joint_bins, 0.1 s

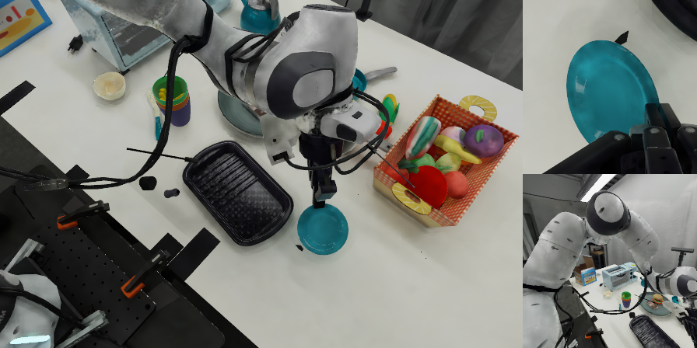R joints 8 35 -30 -114 -10 134 32, 494 -279 87, -31 -33 -89, 62 65 -45, 5. Camera 233 -360 691, 35 30 -89, 64 -77 -1

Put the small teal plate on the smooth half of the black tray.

139 120 126 115 113 135 134 0
